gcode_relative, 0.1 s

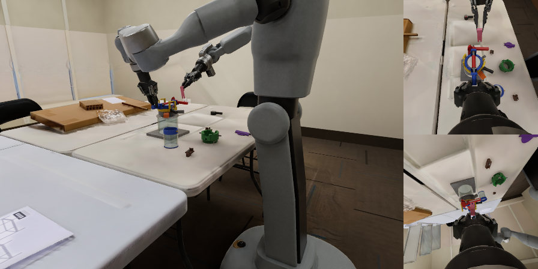R 493 -102 221, 7 85 -53, -96 19 18, 18. L 523 80 157, -6 -37 -93, -100 5 4, 18. Camera -246 975 371, 49 -82 -29, -86 -51 0

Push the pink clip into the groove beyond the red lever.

T1 G91 G1 X4.6 Y4.0 Z3.1 A0.4 B-2.2 C1.4 S0.0
T2 G91 G1 X0.0 Y0.0 Z0.0 A0.0 B0.0 C0.0 S0.0
